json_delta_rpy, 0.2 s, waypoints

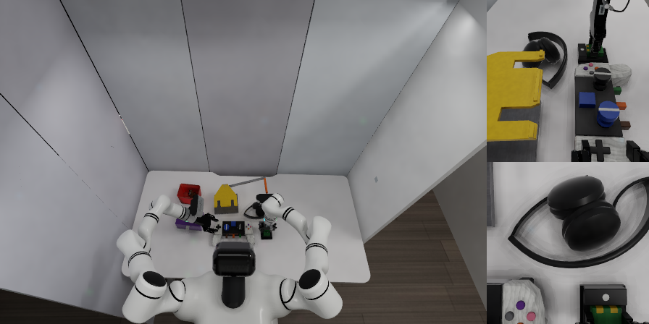R 361 -161 34, 1 0 -100, 2 -100 0, 34. L 371 100 83, 1 -67 -74, -100 -2 0, 46. Camera -121 -16 1337, 57 -2 -82, -1 -100 1

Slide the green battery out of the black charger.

{"right": {"position": {"x": -9.9, "y": -0.6, "z": -1.0}, "rotation": {"roll": 0.0, "pitch": 0.2, "yaw": 0.1}, "grip": 0.51}, "left": {"position": {"x": -0.1, "y": 0.1, "z": -0.2}, "grip": 0.75}}
